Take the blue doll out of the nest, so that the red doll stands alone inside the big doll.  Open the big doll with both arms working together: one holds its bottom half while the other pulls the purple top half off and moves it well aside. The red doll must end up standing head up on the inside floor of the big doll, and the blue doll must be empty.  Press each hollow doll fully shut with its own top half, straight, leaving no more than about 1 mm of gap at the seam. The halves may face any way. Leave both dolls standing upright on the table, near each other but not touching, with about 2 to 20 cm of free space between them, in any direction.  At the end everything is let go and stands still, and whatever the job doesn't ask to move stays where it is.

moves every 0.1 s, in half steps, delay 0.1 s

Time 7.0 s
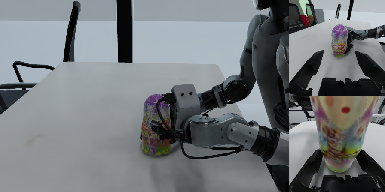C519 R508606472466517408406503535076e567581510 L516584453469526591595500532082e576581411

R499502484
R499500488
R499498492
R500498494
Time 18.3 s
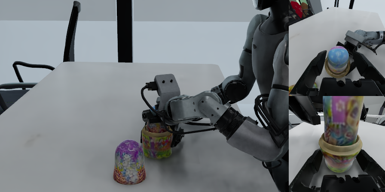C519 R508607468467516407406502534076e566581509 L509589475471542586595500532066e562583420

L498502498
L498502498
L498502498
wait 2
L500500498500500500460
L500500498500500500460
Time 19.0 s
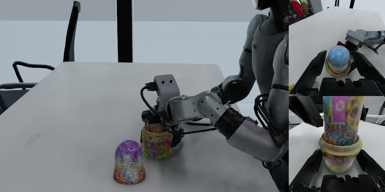C519 R508607468467516407406502534076e566581509 L508589475471542586595500532059e561583420

L500500500500500500460
L500500500500500500460
L500500500500500500460
L500500500500500500460
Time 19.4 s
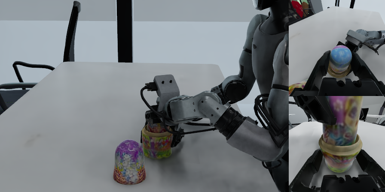C519 R508607468467516407406502534076e566581509 L508589475470542586595500533046e561583420

L500490500
L500478500
L500458500
L500444500
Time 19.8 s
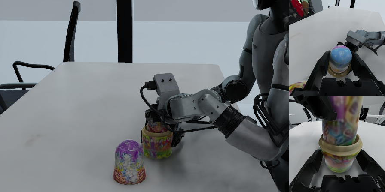C519 R508607468467516407406502534076e566581509 L508588474470543585594500533046e560582420

L502436500
L504434500
L502440500
L502446500
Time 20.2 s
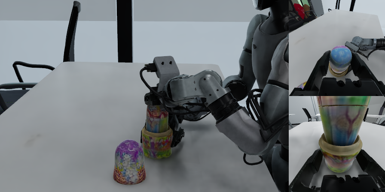C519 R508607468467516407406502534076e566581509 L508577475470543585594501533046e554579420

L502462500
L502472500
L502484500
L500490498
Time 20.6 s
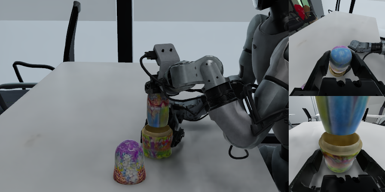C519 R508607468467516407406502534076e566581509 L508570475470543585594500533046e549576421

L500494498
L500494500
L500496500
L500496500
L498496500
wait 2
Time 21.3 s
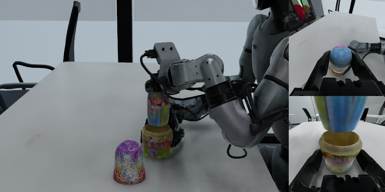C519 R508607468467516407406502534076e566581509 L508570474470543585594500533046e549575421

hold
hold
R500500500500500500514
R500500500500500500507
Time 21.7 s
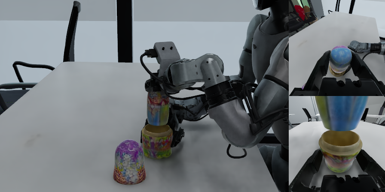C519 R508607468467516407406502534076e566581509 L508570474470543585594500533046e549575421

R500500500500500500506
hold
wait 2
R505500514
R510500525
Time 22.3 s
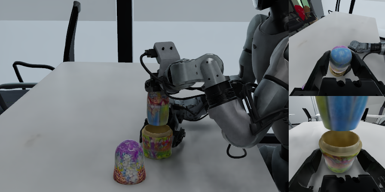C519 R508607469467516407406502534081e567581509 L508570474470543585594500533046e548575421

R519500547 L503500514500504500490
R524500562 L508498530500508498490
R519500575500512500500 L514500559500514498490
R514500581498522500500 L519502577500518498490
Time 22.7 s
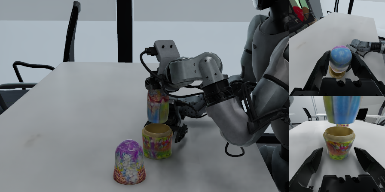C519 R511607477466516407406501535081e570582513 L508569478473542587595501530046e547575423

R510500582498532500500e550506533 L522506593498524498490
R504498582500536500500e550504531 L523506599498526498490
R503496568500532500500 L523520597498526498490
R500496554498526500500 L520536591498524500490
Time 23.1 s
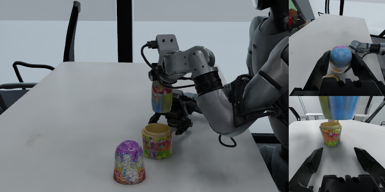C519 R513607491449516415414501551081e578583517 L512568494487541590599499515046e544574431

R499498546500520498500 L514562561496516500490
R502502536500516498500 L506580534498506502490
R504502524500510498500 L503582514
R503504514 L503570508
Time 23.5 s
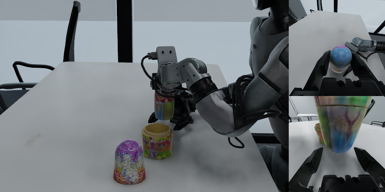C519 R513606497440515421420501560081e581583518 L514580503494543590600498508046e546576436

R503504508 L503548508
R503506508 L502538506
R505506508 L502526504
R505506508 L502522504
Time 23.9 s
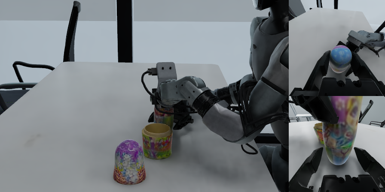C519 R513606498440515422421501561081e582583518 L514589504494543590600499508046e550580434

R504504506 L502512504
R502502504 L504506504
L506502504
L506500504
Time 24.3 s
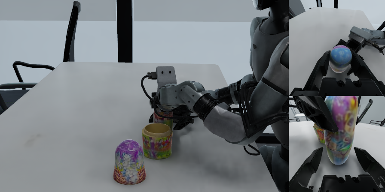C519 R513606499439515422421502562081e582583518 L514591504493543590600499508046e551580434

L504500504
L504500504
L504500504
L504500504
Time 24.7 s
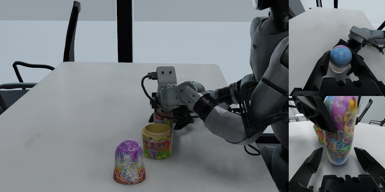C519 R513606499439515422422502562081e582583518 L514592504494543590600500507046e551580434

L502500502
hold
hold
hold
R502500498500500500485
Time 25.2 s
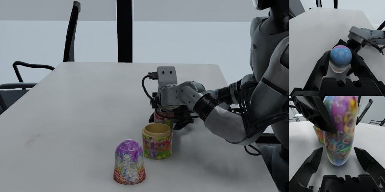C519 R513606499439515422422502562081e582583518 L514592504494543590600500507046e551580434

R502500498500500500485
R502500498500500500460
R502500496500500500460
R500500498500500500460
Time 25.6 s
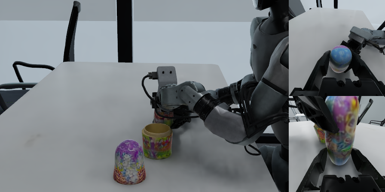C519 R514606499439516422421502562056e582583518 L514591504493542590600500507046e551580434

R500500496500500500460
R500502496500500500460
L500490500
L500482500
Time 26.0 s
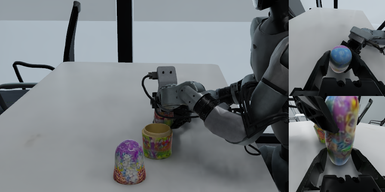C519 R514606499439516422422502562056e583583518 L514591504493543590600500507046e551580435

L500466500
L500452500
L500444502
L502444500
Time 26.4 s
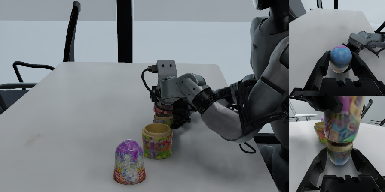C519 R514606499439515422422501562056e583583518 L514586504493543590600501508046e549579435

L502454500
L502466500
L502482500
Re501498510 L502490500
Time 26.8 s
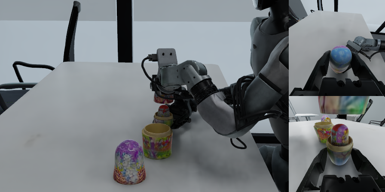C519 R514606499439515422422501562056e582583518 L514579504493543590600500508046e546576436

Re501498510 L502494502
L500494502
L500496502
L500494502
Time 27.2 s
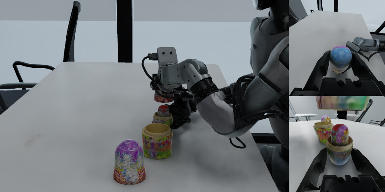C519 R513606498439515422422501562056e583583519 L514579504493543590600500508046e546576436

L500496500
hold
hold
hold
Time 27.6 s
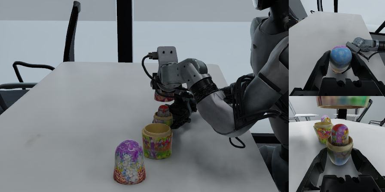C519 R513606498439515423422502562056e583583519 L514578504493543590600500507046e546576436

hold
R500500502500500500519 L499500482500498500490
R500500502500500500519 L500500466500494500490
R500500500500500500515 L503500432500490500490
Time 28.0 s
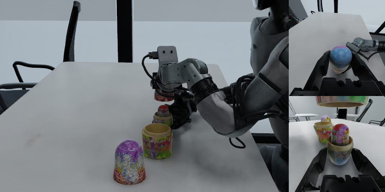C519 R514607499439516423422502562065e583583519 L514578503493542590600500508046e547576435

R498496498 L506500409500486500490
R496480498512500493500 L508496379500480500490
R496462498521498485500 L509492365502478500490
R498446496532498476500 L506490359502478502490
